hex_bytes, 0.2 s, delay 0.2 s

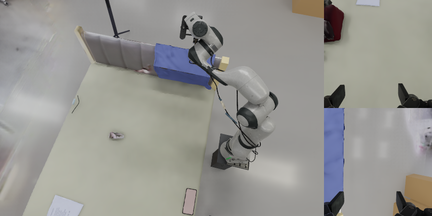R 211 985 936, 11 72 68, 13 -69 71, 89. L 21 1241 -213, -45 89 11, 26 2 96, 89. Camera 1626, 0 92 39, 100 0 0

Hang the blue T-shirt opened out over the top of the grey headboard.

8058047FC7F77F780600A800800800800800800000
